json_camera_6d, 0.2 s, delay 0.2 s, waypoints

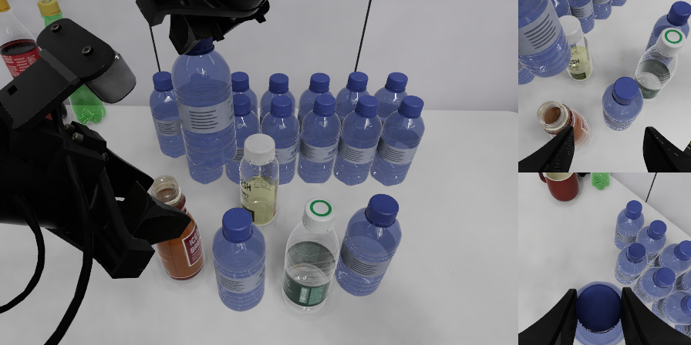R -59 -133 331, -48 20 85, 71 -49 51, 29. L -87 25 297, 49 23 84, 67 51 -53, 52. Camera 440, 1 -72 -70
{"right": {"position": [-0.059, -0.133, 0.331], "rotation": [-0.519, -0.850, -0.089, 0.708, -0.487, 0.511], "gripper": 0.029}, "left": {"position": [-0.087, 0.025, 0.297], "rotation": [0.554, -0.827, -0.095, 0.673, 0.512, -0.534], "gripper": 0.052}}

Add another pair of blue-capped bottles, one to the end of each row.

{"right": {"position": [-0.108, -0.141, 0.353], "rotation": [-0.505, -0.848, -0.158, 0.683, -0.505, 0.528], "gripper": 0.010}, "left": {"position": [-0.091, 0.034, 0.292], "rotation": [0.574, -0.813, -0.101, 0.661, 0.532, -0.529], "gripper": 0.053}}
